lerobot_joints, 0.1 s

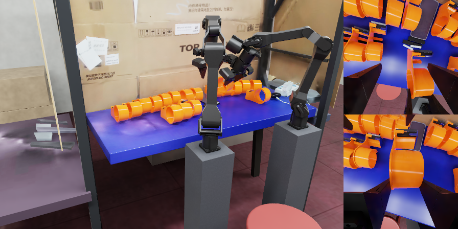R joints 49 78 65 -50 16 29, 247 -18 160, 50 15 -86, 28 -96 -1, 44. L joints -29 107 110 -86 0 -47, 321 49 193, 11 -6 -99, 29 -95 9, 86. Camera -813 751 573, 83 -37 -41, -41 -91 -1
{"right_j1.pos": 49.2, "right_j2.pos": 77.6, "right_j3.pos": 65.0, "right_j4.pos": -50.2, "right_j5.pos": 16.0, "right_j6.pos": 29.0, "right_grip.pos": 51, "left_j1.pos": -29.3, "left_j2.pos": 107.2, "left_j3.pos": 110.2, "left_j4.pos": -86.0, "left_j5.pos": -0.1, "left_j6.pos": -46.6, "left_grip.pos": 100}

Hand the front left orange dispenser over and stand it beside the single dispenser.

{"right_j1.pos": 40.6, "right_j2.pos": 71.7, "right_j3.pos": 56.9, "right_j4.pos": -47.4, "right_j5.pos": 10.6, "right_j6.pos": 22.8, "right_grip.pos": 37, "left_j1.pos": -29.3, "left_j2.pos": 107.2, "left_j3.pos": 110.2, "left_j4.pos": -86.0, "left_j5.pos": -0.1, "left_j6.pos": -46.6, "left_grip.pos": 100}
